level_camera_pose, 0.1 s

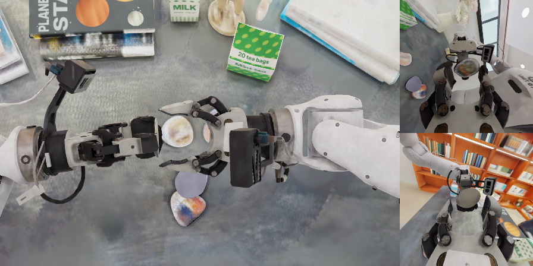R -50 675 96, -99 -12 -5, -2 -27 96, 71. L -64 672 94, 99 -4 13, 0 -96 -26, 56. Camera 913, 0 99 15, 100 0 0
R488669274401488495498473596071 L484668274599496513500404474056

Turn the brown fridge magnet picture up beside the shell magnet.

R490670274401488495498474596072 L479669274599499512502404473039
